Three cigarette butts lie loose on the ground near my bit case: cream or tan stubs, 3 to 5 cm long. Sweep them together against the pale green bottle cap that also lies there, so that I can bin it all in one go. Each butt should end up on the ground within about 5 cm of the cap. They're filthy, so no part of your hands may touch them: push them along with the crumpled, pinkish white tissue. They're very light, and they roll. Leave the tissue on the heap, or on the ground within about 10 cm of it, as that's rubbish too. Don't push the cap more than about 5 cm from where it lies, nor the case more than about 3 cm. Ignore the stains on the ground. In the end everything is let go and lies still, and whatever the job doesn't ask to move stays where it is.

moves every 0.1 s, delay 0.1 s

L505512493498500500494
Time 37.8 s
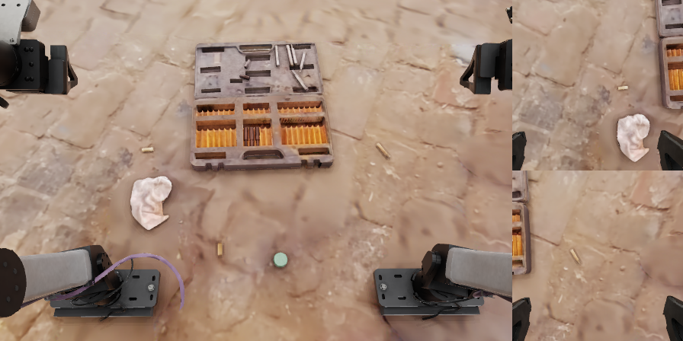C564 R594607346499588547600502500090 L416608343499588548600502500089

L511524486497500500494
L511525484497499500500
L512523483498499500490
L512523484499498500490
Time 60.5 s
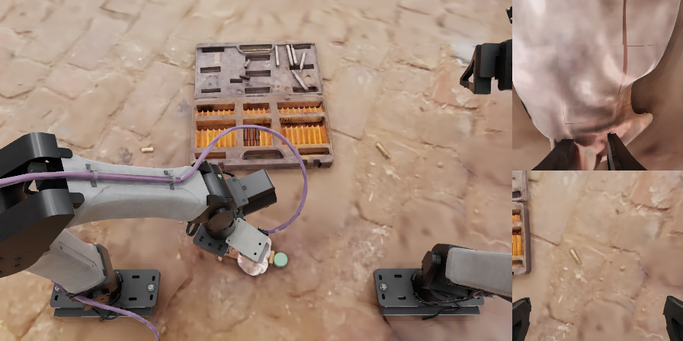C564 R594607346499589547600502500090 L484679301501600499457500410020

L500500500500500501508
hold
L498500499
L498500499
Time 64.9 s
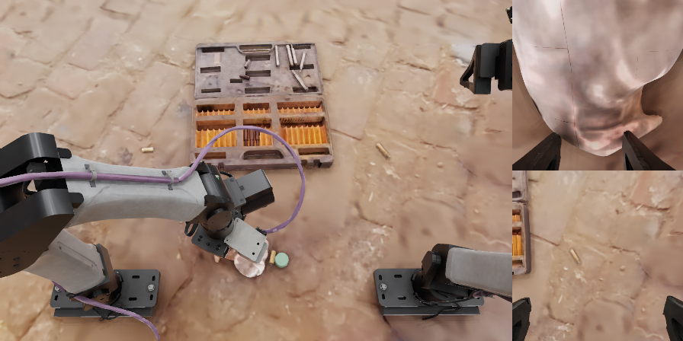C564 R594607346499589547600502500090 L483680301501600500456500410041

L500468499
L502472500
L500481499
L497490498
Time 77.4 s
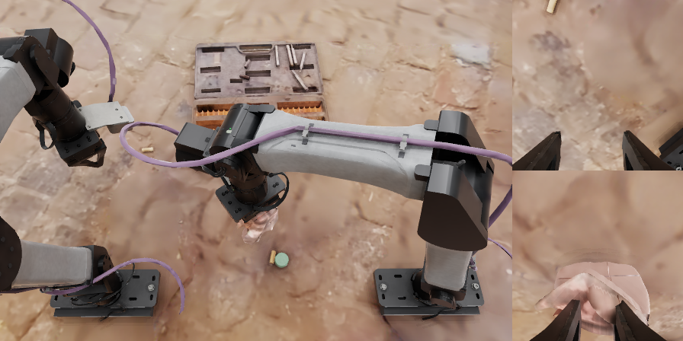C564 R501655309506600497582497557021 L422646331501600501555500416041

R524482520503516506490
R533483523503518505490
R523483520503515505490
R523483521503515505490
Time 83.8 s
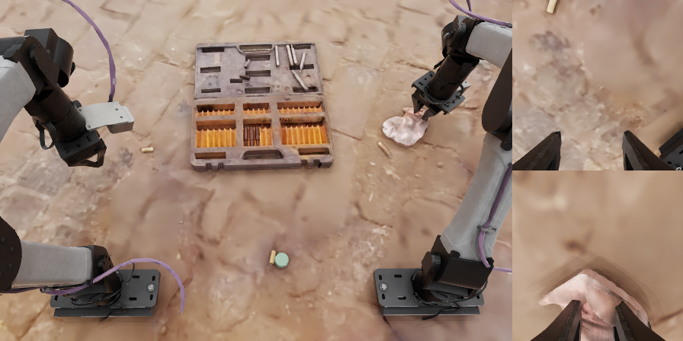C564 R604679380498600500560501420020 L422646331501600501555500416041

hold
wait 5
R491500491499500500506
R482500482
R474500472
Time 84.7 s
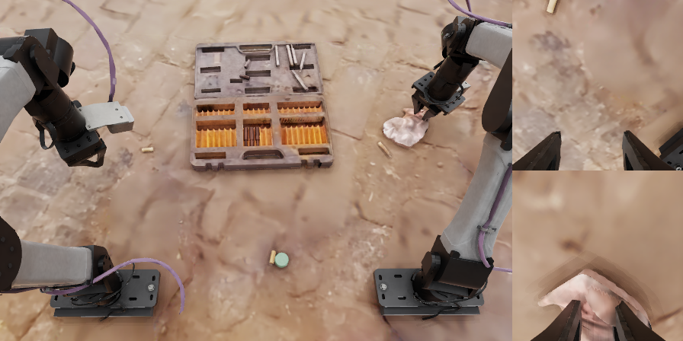C564 R604680378498600499560500420020 L422646331501600501555500416041

R466494468
R466495470
R467495473
R468495473503502500500
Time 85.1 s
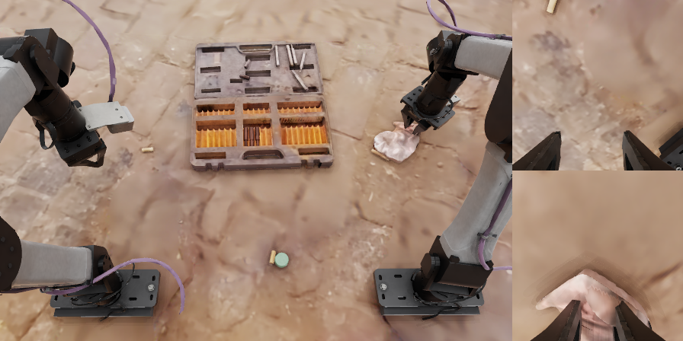C564 R596681368499600497562498421020 L422646331501600501555500416041

R471494475503502501500
R468494474502502501500
R468494475503503501500
R471494477503503501500
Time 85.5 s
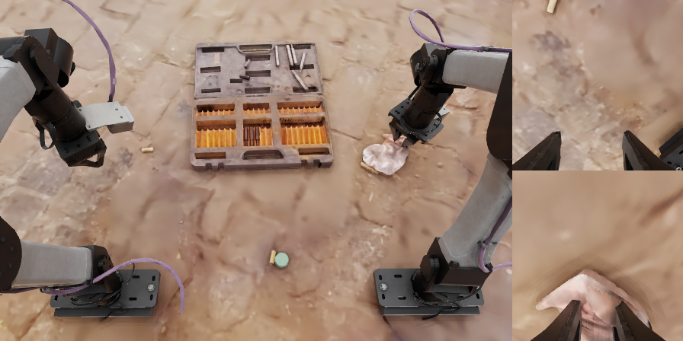C564 R587681359500600496562497422020 L422646331501600501555500416041

R469494475503503501500
R469494476504503501500
R471494478504503501500
R470494476504503501500
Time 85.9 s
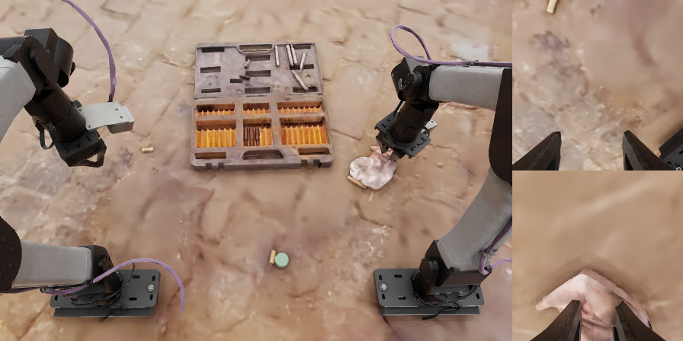C564 R580680351500600496563497422020 L422646331501600501555500416041

R470494476504504502500
R473493478504505502500
R471494476504505502500
R469494476504505502500
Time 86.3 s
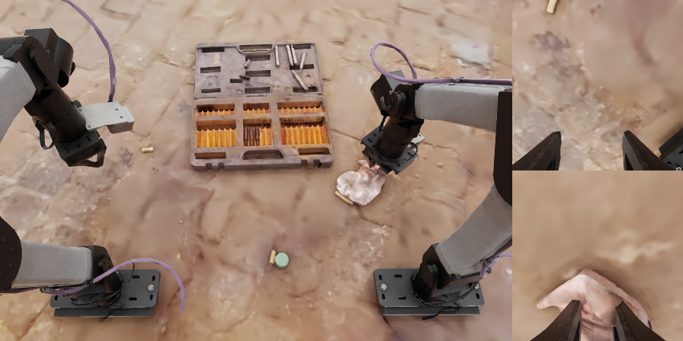C564 R570680341501600496563496423020 L422646331501600501555500416041

R471495477503504502500
R470495476503505502500
R470496474503505502500
R472496475503505502500
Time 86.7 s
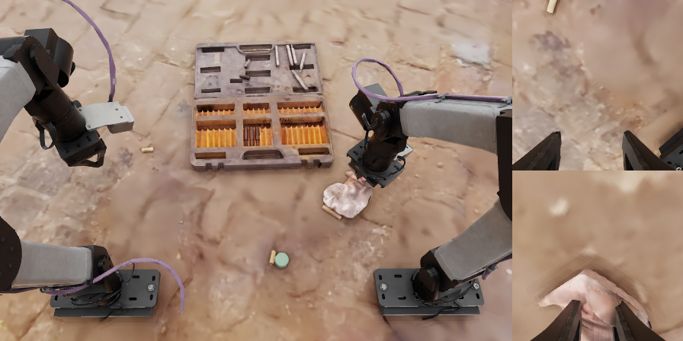C564 R561680333502600497564496423020 L422646331501600501555500416041

R472496474503505503500
R471496474503506503500
R473496475502506503500
R473496475502506503500
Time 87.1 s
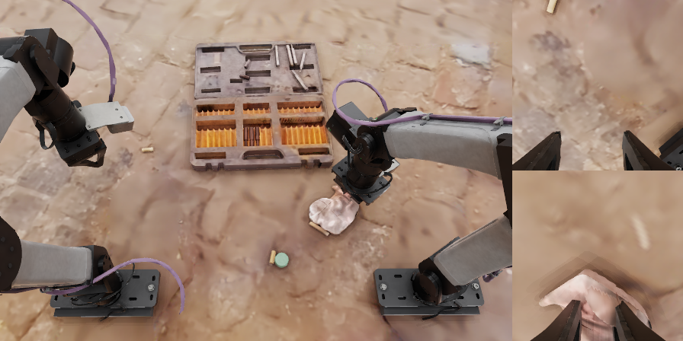C564 R554679325502600498564497423020 L422646331501600501555500416041

R476496477502506503500
R478497477501506502500
R481497481501506502500
R488497487501506502500
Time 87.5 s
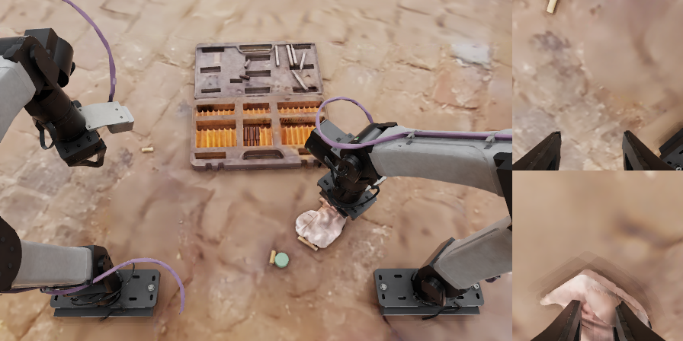C564 R545679317502600499564498423020 L422646331501600501555500416041

R490497489501505503500
R491497490501504503500
R490497489501503503500
R490497489501503503500
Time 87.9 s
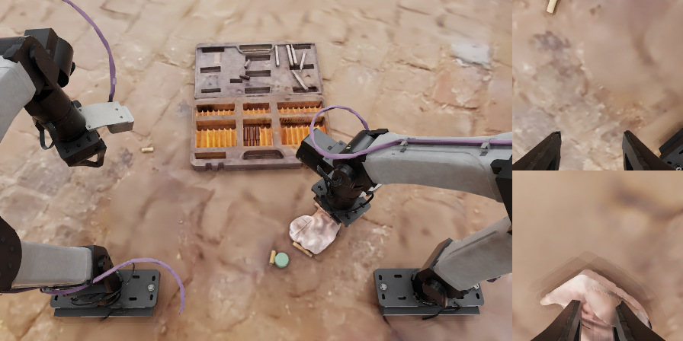C564 R542679314502600499562498422020 L422646331501600501555500416041

R491497490501503503500
R492497490501503502500
R492497491501502502500
R493497492500502502500
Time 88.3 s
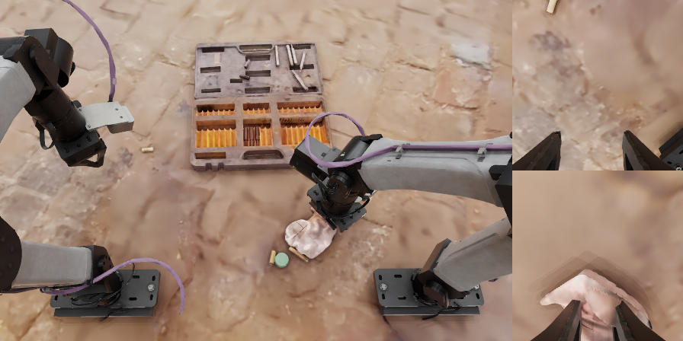C564 R540679312502600499562498421020 L422646331501600501555500416041

R495497495500502502500
R497497497500503502500
R497497497500502502500
R497497497500502502500
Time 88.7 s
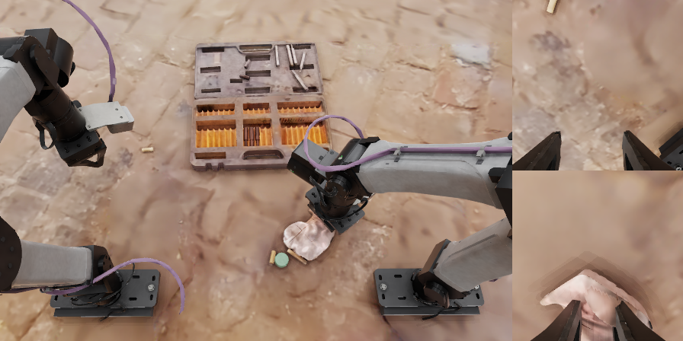C564 R539679311502600499561498421020 L422646331501600501555500416041

R497497497
R497497497
R498497498
R499498499
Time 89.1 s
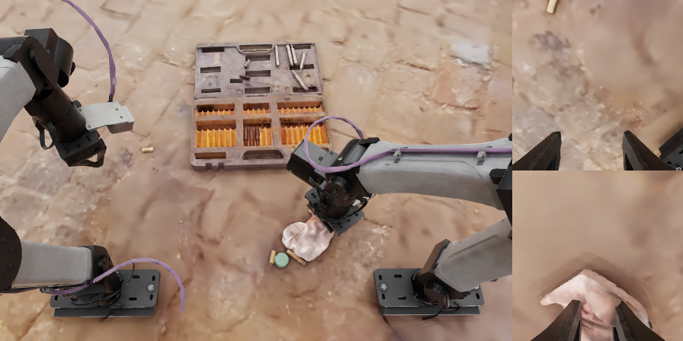C564 R539679310501600499560499420020 L422646331501600501555500416041

hold
hold
hold
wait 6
R500500500500499500514
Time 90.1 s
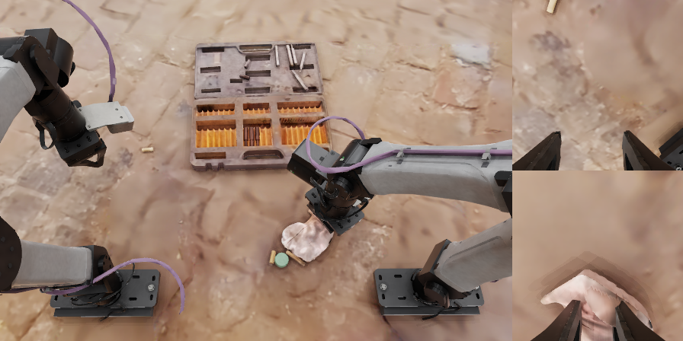C564 R539679310500600499560499420020 L422646331501600501555500416041

R500500500500499500513
R500500500500500500508
hold
hold
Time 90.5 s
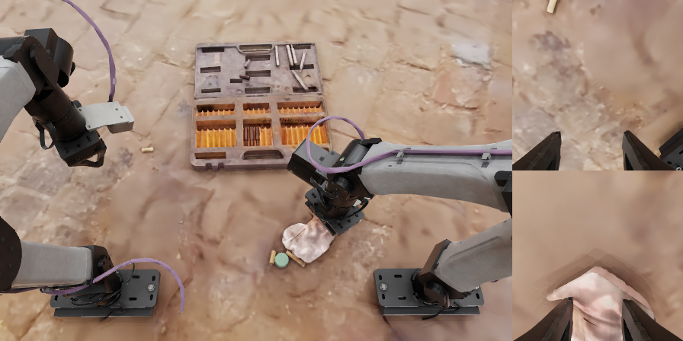C564 R539679310500600499560499420032 L422646331501600501555500416041

hold
R500493500
R500486500
R500479500
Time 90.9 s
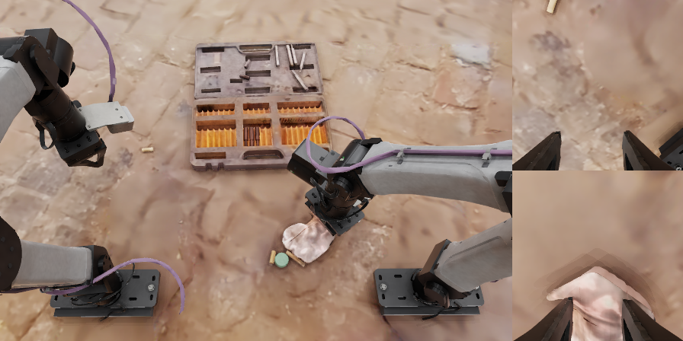C564 R539678310500600499560499420032 L422646331501600501555500416041

R498475501
R498481501
R499488500
R501495500
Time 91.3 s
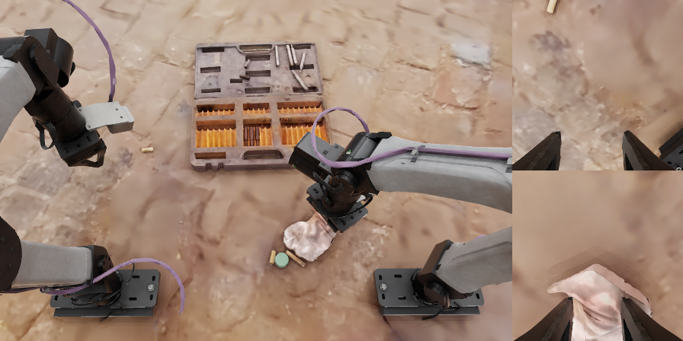C564 R539673310500600500560500420032 L422646331501600501555500416041

R499496501
R497496502
R497496502
R497496502
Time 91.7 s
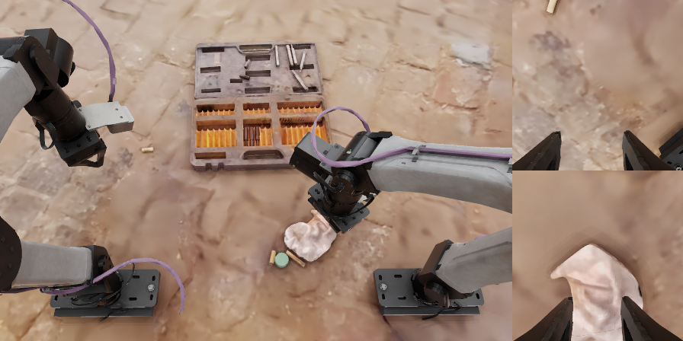C564 R539672310501600499560499420032 L422646331501600501555500416041

R498498501
hold
hold
hold
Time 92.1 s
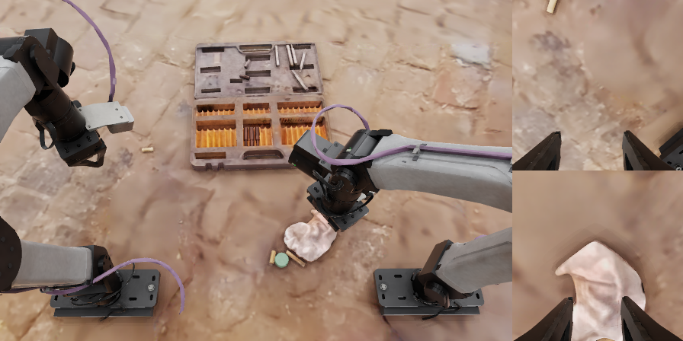C564 R539672310500600499560499420032 L422646331501600501555500416041

hold
hold
hold
hold
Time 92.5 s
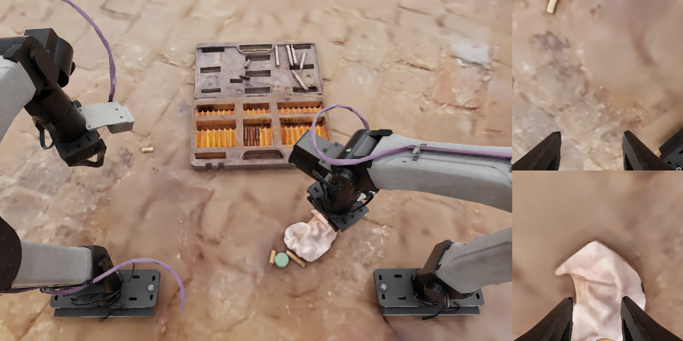C564 R539671310500600499560499420032 L422646331501600501555500416041

hold
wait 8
R506487502500499500500 L514502497
R511474503500498500500 L529503493500499500500
R513470504 L532504492
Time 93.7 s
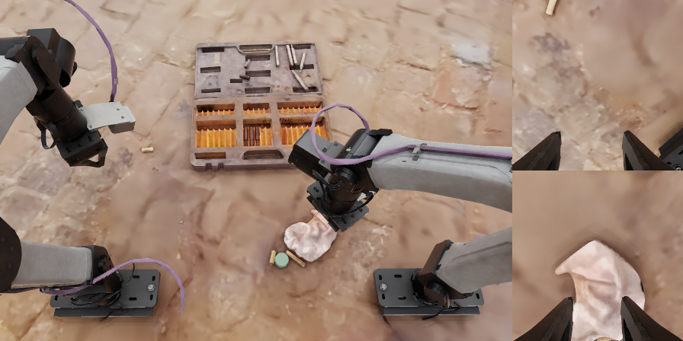C564 R539670310500600499560499420032 L424646331501600500554500416041

R526473506500496500500 L534504489500496500500
R538482506499494499500 L535504490501494500500
R547487506499492498500 L540505489501494500500
R538492502498492498500 L531504491501494500500
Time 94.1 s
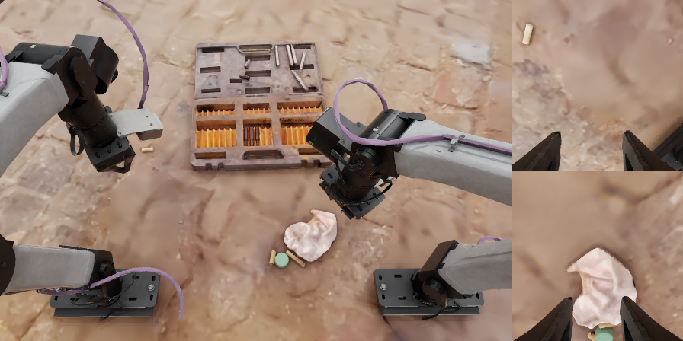C564 R545662314498600501560502420032 L436648328501600499551499414041

R539494500498490497500 L530504492501493500500
R541495501497489497500 L533504492501492500500
R547493504498489498500 L540506490501493500500
R538495501498489498500 L531506492501494500500
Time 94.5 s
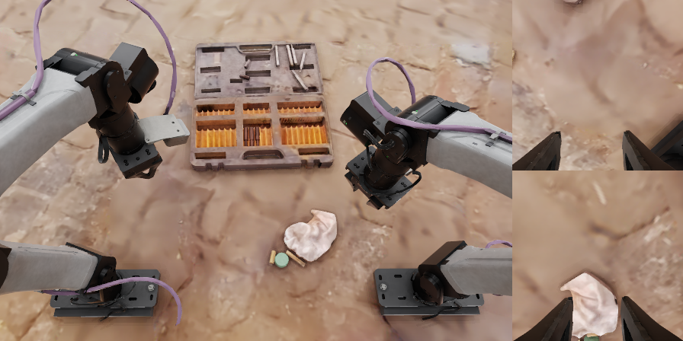C564 R554659317498600501563502422032 L446648326501600500552500415041

R536495500498488498500 L531507494500493500500
R538495502498488499500 L534508494500493500500
R544492505499488499500 L541508493500494500500
R534492504500489500500 L534505496501494500500
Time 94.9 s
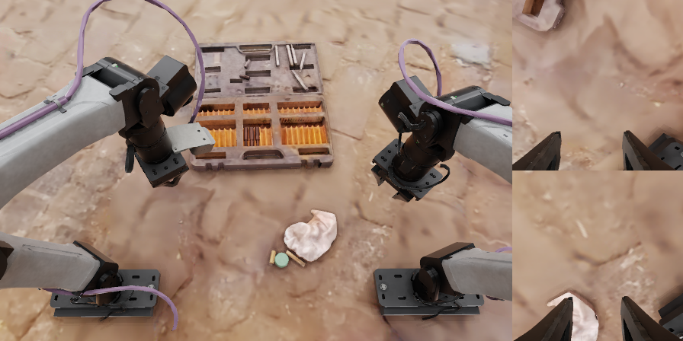C564 R568656320499600499567500425032 L459650322500600499553499415041

R531490506500487500500 L534502499502493499500
R534489508501487500500 L537502498502493499500
R541487510501488500500 L544503496502494499500
R532491507500489500500 L536503497502495499500
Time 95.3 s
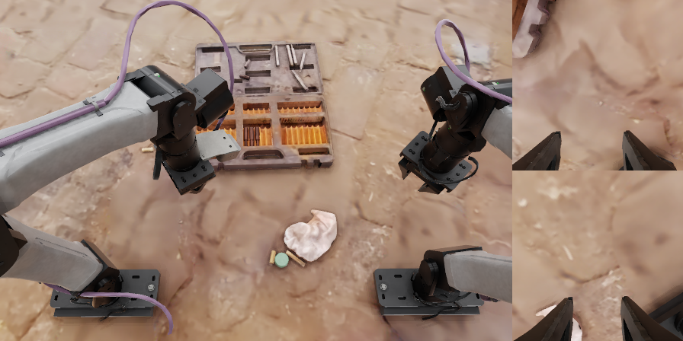C564 R578654322499600499570500429032 L469652320499600499554499416041

R531492507499487500500 L535503498502494498500
R534492507499487500500 L537502497502494498500
R541490510500488500500 L544503496501495499500
R532492508500489500500 L537503496501496499500
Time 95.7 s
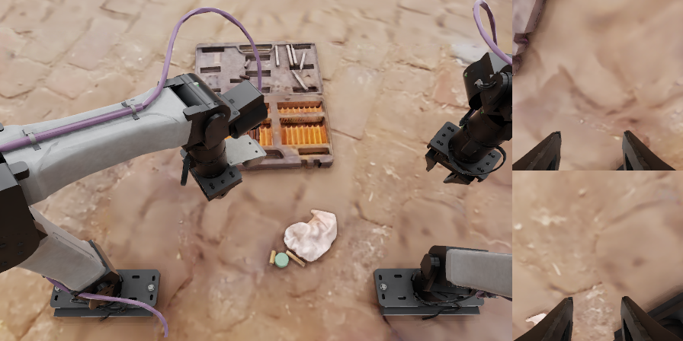C564 R589651325499600499574500433032 L480653318499600499555500417041

R528493507500488500500 L536504496501495499500
R529494506499489500500 L537504495501495499500
R534492508500490500500 L544504494501495499500
R528494506500491500500 L535504494501496499500
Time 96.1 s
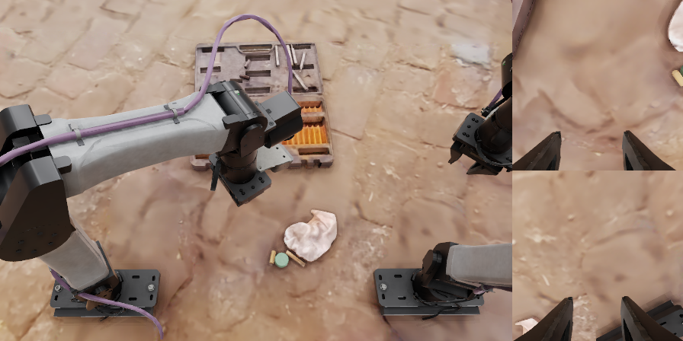C564 R601648329498600499579501438032 L494654316500600500556500417041

R515497503500492500500 L534504494501495500500
R506499499500494500500 L535504494501495500500
R503500498500496500500 L543505494500496500500
R503500499 L531506493500497501500
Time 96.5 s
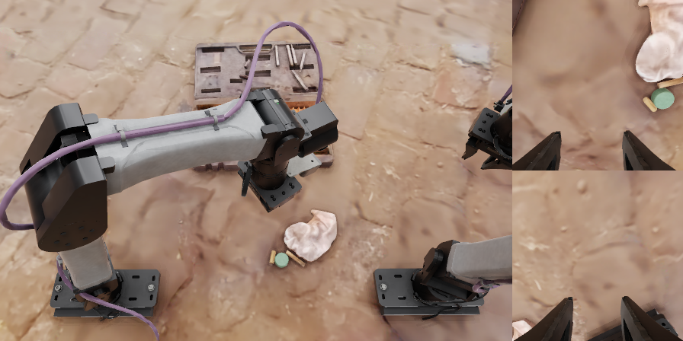C564 R605646330498600499582501443032 L507655314502600501557500418041

R503500499 L529506492500496502500
R503500499 L530505491500496502500
R502500500 L536505491500497502500
L529506491500497503500
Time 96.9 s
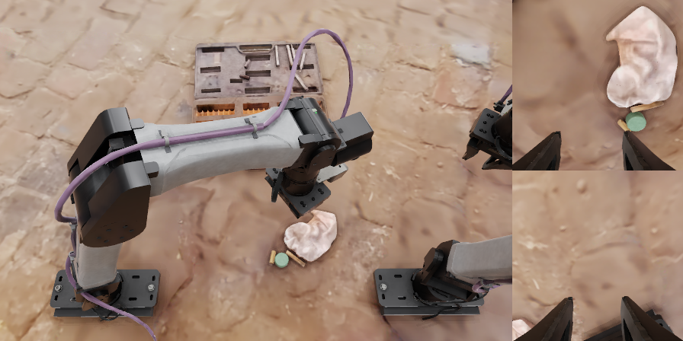C564 R606646330498600499583501444032 L520657312503600501558499419041

L521506493499497504500
L515505494499497504500
L513504495499497503500
L510505494499498503500
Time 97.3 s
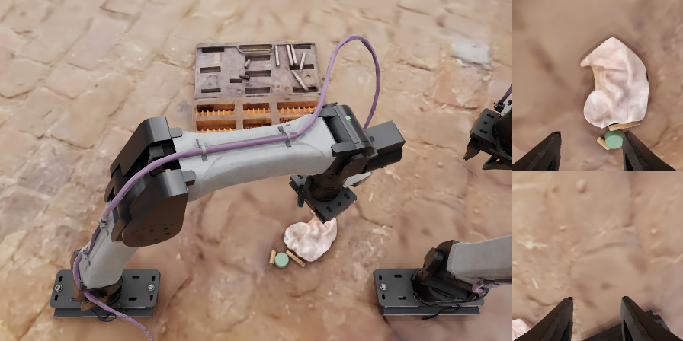C564 R606646330498600499583501444032 L529658310503600501559499419041

L507505494499498503500
L506505495500498503500
L506505496500498503500
L506505496500498503500
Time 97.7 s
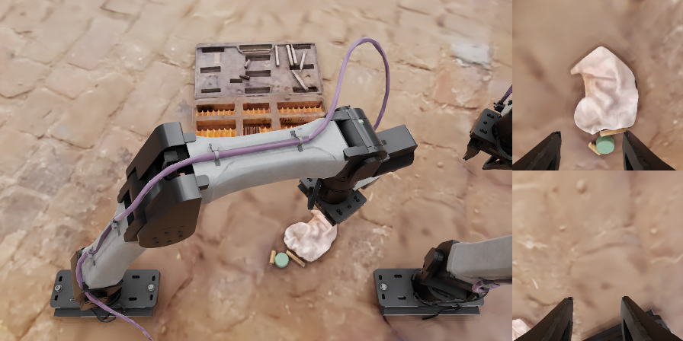C564 R606646330498600499583501444032 L533658309503600501560499420041

L506505497500499503500
L504506497500499503500
L501505498500499503500
L498505498500499503500
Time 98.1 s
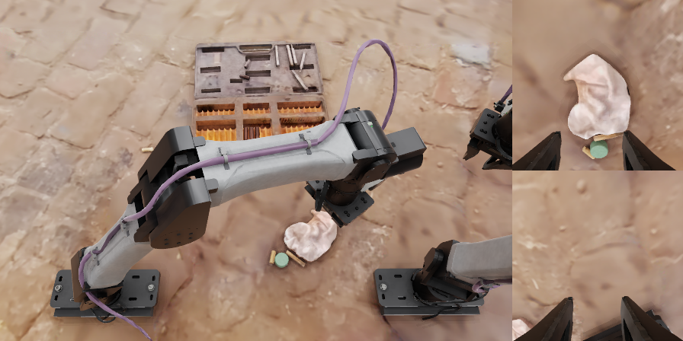C564 R606646330498600499583501444032 L535658308503600501560499420041

L498504498500499503500
L498504499500499503500
L498504499500499503500
L498505499
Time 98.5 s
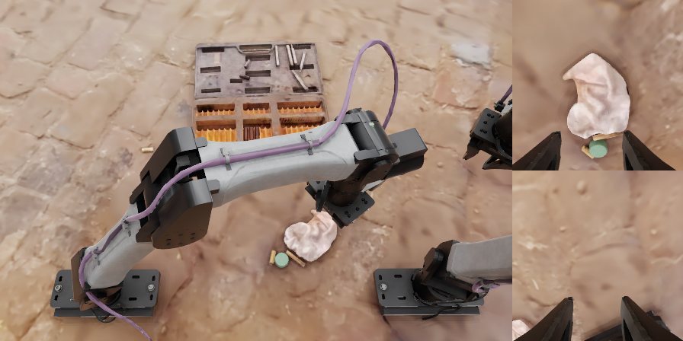C564 R606646330498600499583501444032 L535658308502600501560499420041

L498503499
hold
hold
hold
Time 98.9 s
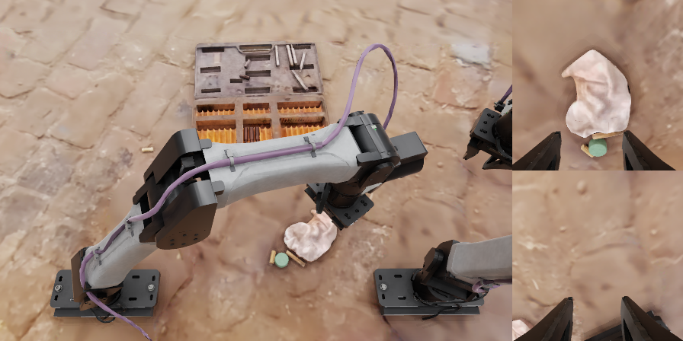C564 R606646330498600499583501444032 L535659308500600500561500420041

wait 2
L503514502500499500500
L507527504500498500500
L509538505500497500500
L508542505500497500500
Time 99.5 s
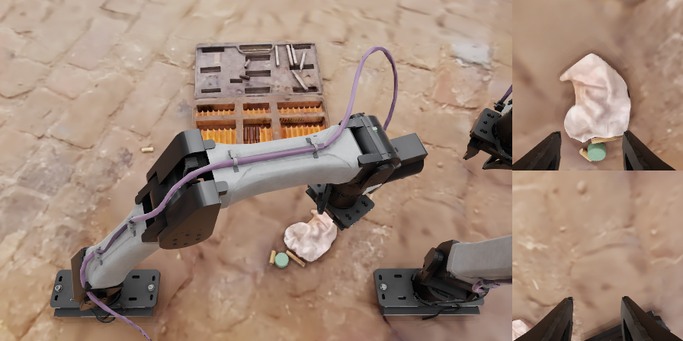C564 R606646330498600499583501444032 L536662308500600500561500421041

L507537505500497499500
L508528505501497498500
L508518505501498497500
L506516504501498498500
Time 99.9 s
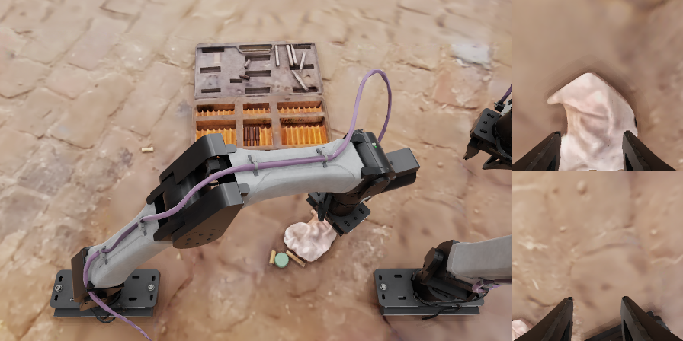C564 R606646330498600499583501444032 L537673308498600499563501422041

L502516503
L500517502
L499517502
L499516503
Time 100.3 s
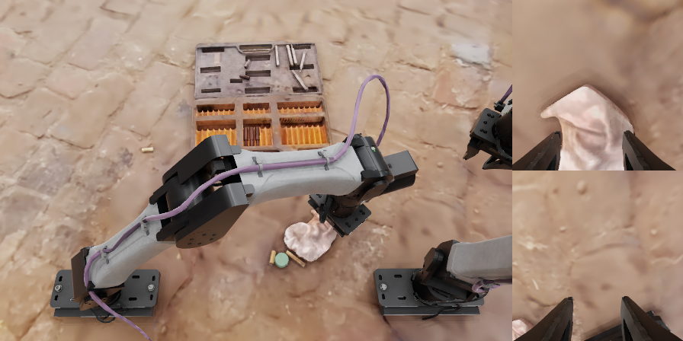C564 R606646330498600499583501444032 L539676309500600500564500423041

L499514503
L499514502
L499514502
L499512502500500499495
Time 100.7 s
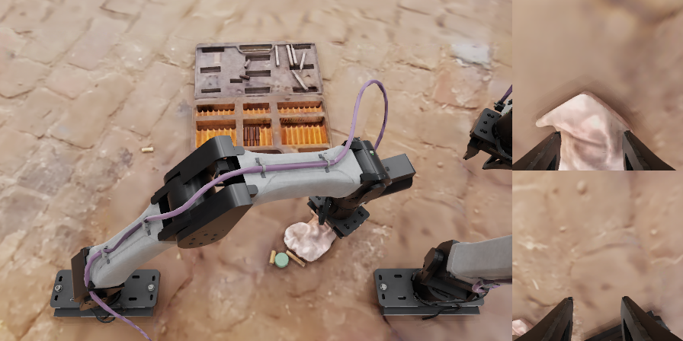C564 R606646330498600499583501444032 L539678309500600500564500423041

L498510502500500500495
L499507502500500500492
L499506502500500500492
L499506502500500500492
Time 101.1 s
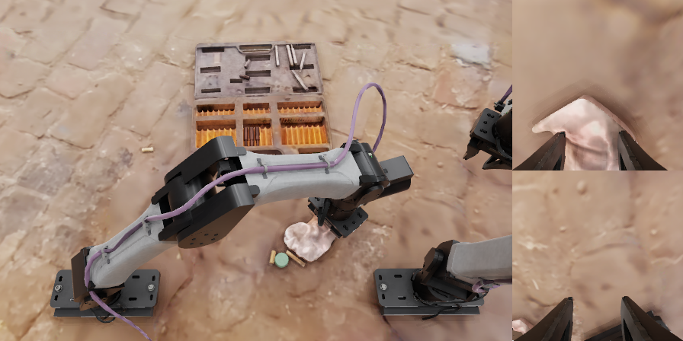C564 R606646330498600499583501444032 L539680309500600500564500423033

L499505502500500499492
L499505501500500500492
L499503500500500500492
L500500500500500500492
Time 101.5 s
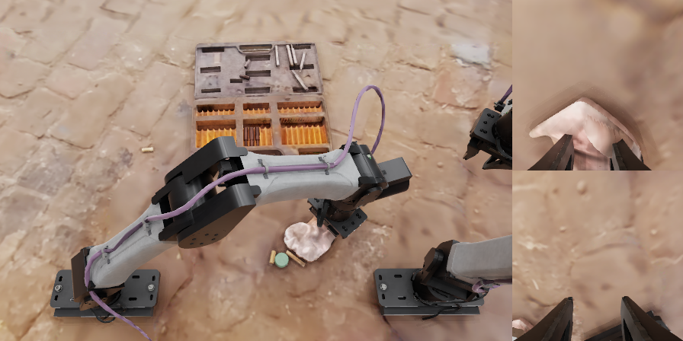C564 R606646330498600499583501444032 L538681309500600500564500423022

L500500500500500500492
L500500500500500500492
L500500500500500500495
L500500500500500500495
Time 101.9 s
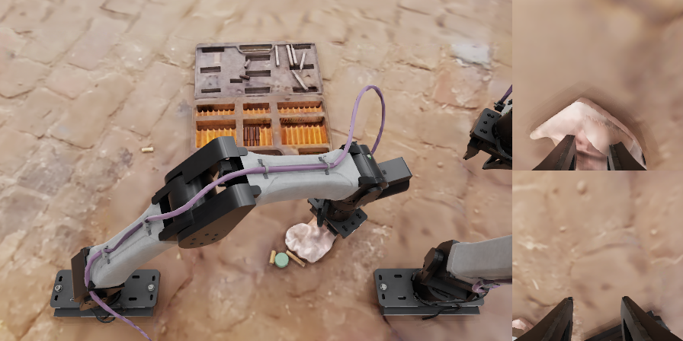C564 R606646330498600499583501444032 L539681309500600500564500423019

L499500500500500500506
hold
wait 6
L501483501500497500500
L502467502500494499500
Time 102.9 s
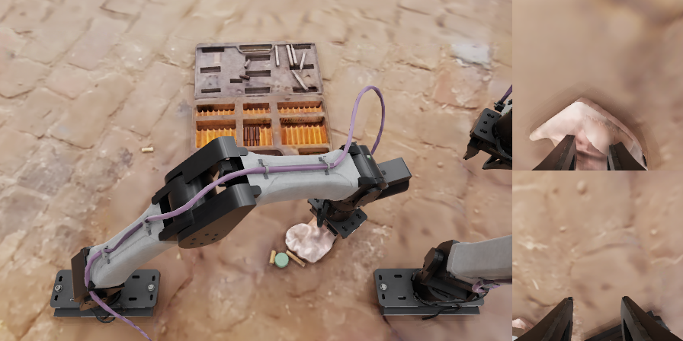C564 R606646330498600499583501444032 L539681309500600500564500423019

L503444503500489498500
L506426504501486497500
L492420507501482497500
L476422509500480498500
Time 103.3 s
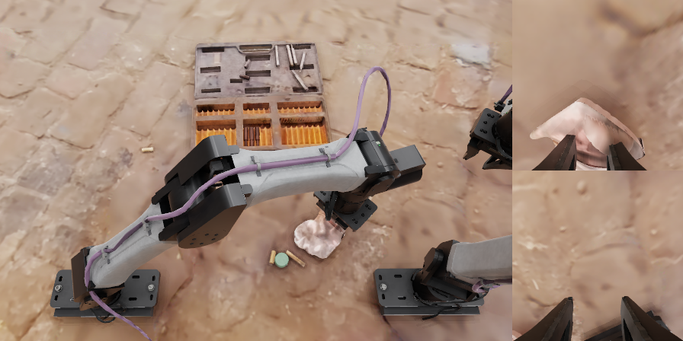C564 R606646330498600499583501444032 L542669310503600501570499428019

L455445510499481501500
L450460513500483501500
L448473512500485500500
L468481510501490498500
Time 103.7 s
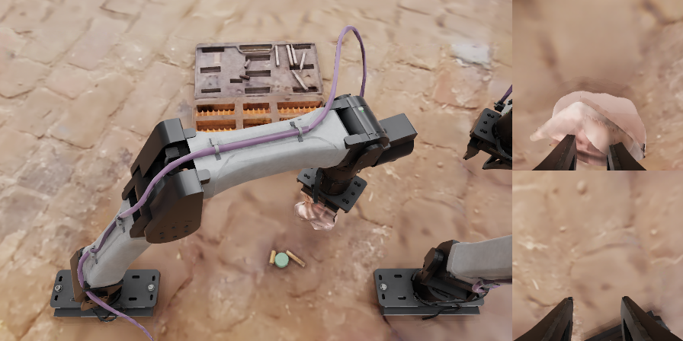C564 R606646330498600499583501444032 L529655312500600500581500441019

L474483511502491496500
L475484513502491495500
L465483514502489496500
L476481513503491494500
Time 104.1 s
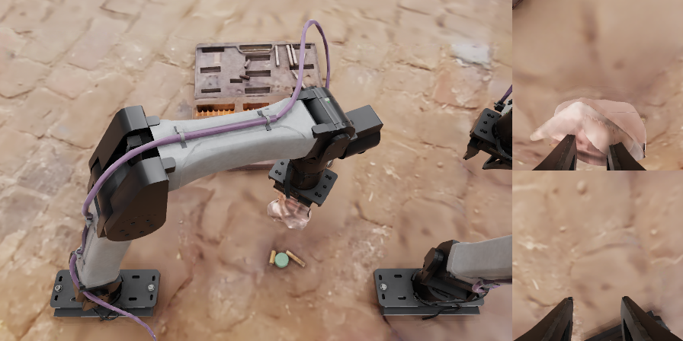C564 R606646330498600499583501444032 L517655314496600499586502448019

L476480513503492494500
L473483512503492494500
L464485514502490496500
L474484512503492496500
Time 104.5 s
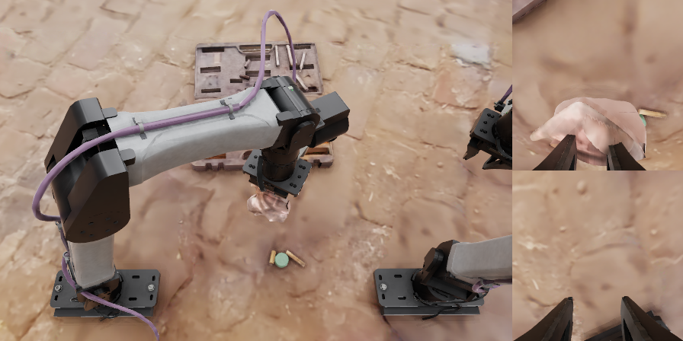C564 R606646330498600499583501444032 L506653316497600499590502456019

L476483512503493495500
L472486512503493496500
L461487513502491497500
L472485512503493496500
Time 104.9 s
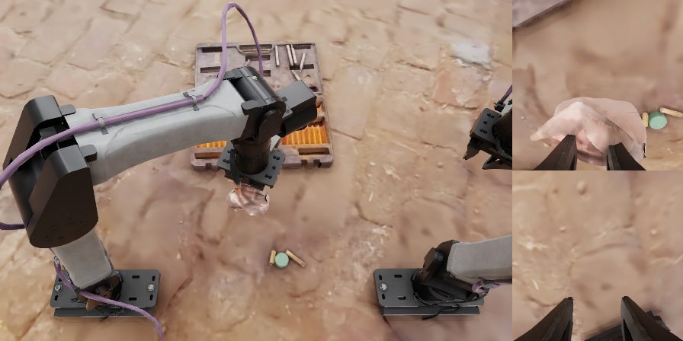C564 R606646330498600499583501444032 L495652319497600498593502464019

L473485511503494496500
L471487511503495497500
L461488513502493497500
L471488511503495497500
